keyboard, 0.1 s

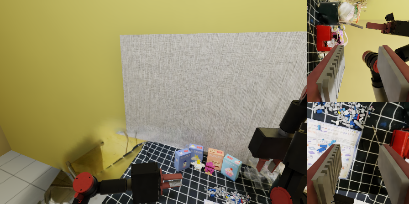R 388 406 381, 1 99 13, 100 0 -10, 30. L 85 448 366, 99 0 11, 0 -100 0, 27. Base. Camera 663, 0 38 92, 100 0 0

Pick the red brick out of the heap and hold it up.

L> x1 B 5 0 0.1
